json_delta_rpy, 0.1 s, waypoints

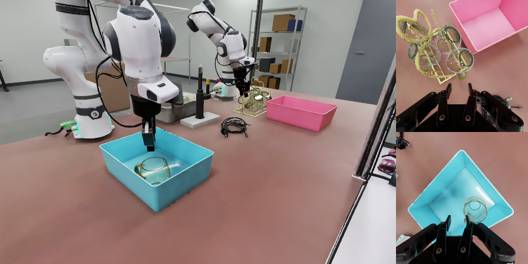R 501 -529 146, -17 11 -98, 78 -59 -21, 43. L 334 236 142, 15 24 -96, 89 -46 2, 46. Camera 990 -823 429, -64 65 -40, 71 70 1

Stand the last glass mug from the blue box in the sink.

{"right": {"position": {"x": 17.2, "y": 0.1, "z": -4.0}, "rotation": {"roll": 1.7, "pitch": 1.1, "yaw": -3.3}, "grip": 0.50}, "left": {"position": {"x": -0.1, "y": 0.1, "z": -0.1}, "rotation": {"roll": 0.5, "pitch": 0.0, "yaw": -0.1}}}
